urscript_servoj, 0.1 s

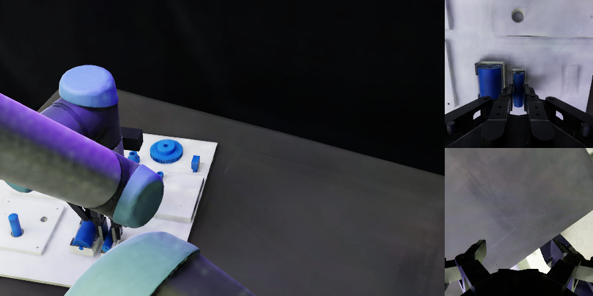R joints -204 -117 116 -89 -90 18, 328 -248 311, -1 1 -100, -67 -75 0, 85. L joints -194 -90 142 -141 -90 -23, 365 297 47, 0 0 -100, 16 -99 0, 13. Camera -317 -148 911, 71 26 -66, 34 -94 0
servoj([-3.5549, -2.0350, 2.0230, -1.5451, -1.5683, 0.3119]) # right
rq_move(0) # right
servoj([-3.3826, -1.5710, 2.4701, -2.4652, -1.5694, -0.4068]) # left
rq_move(215) # left

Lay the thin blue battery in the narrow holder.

servoj([-3.3823, -1.5568, 2.4756, -2.4851, -1.5698, -0.4070]) # left
rq_move(255) # left
